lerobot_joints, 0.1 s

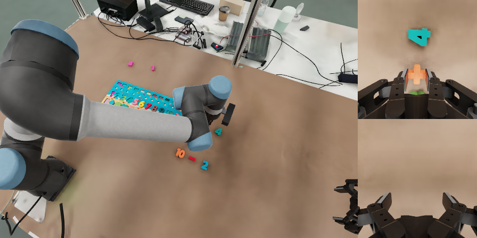R joints -190 -103 130 -118 -90 79, 373 -463 159, 0 1 -100, -100 -1 0, 85. L joints -235 -48 81 -124 -90 34, 520 25 40, 1 0 -100, -100 -2 -1, 28. Camera 156 -2 760, 40 20 -89, 44 -90 0
{"right_j1.pos": -190.0, "right_j2.pos": -102.6, "right_j3.pos": 130.2, "right_j4.pos": -117.6, "right_j5.pos": -89.8, "right_j6.pos": 79.0, "right_grip.pos": 100, "left_j1.pos": -235.0, "left_j2.pos": -47.7, "left_j3.pos": 81.0, "left_j4.pos": -123.5, "left_j5.pos": -89.9, "left_j6.pos": 33.9, "left_grip.pos": 33}

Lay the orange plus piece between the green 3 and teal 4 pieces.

{"right_j1.pos": -190.0, "right_j2.pos": -102.6, "right_j3.pos": 130.2, "right_j4.pos": -117.6, "right_j5.pos": -89.8, "right_j6.pos": 79.0, "right_grip.pos": 100, "left_j1.pos": -235.1, "left_j2.pos": -46.9, "left_j3.pos": 81.4, "left_j4.pos": -124.4, "left_j5.pos": -90.0, "left_j6.pos": 33.8, "left_grip.pos": 0}
